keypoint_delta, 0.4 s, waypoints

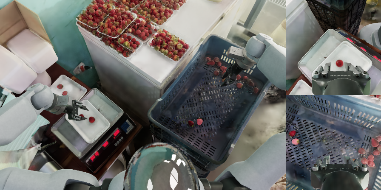R 378 1026 573, -20 98 4, 27 1 96, 43. L -298 1068 419, 40 91 13, -1 14 -99, 43. Camera 1277, -2 90 44, 100 2 0

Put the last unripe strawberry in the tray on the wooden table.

R500500500499500495501500504 L645446502498498482504502492
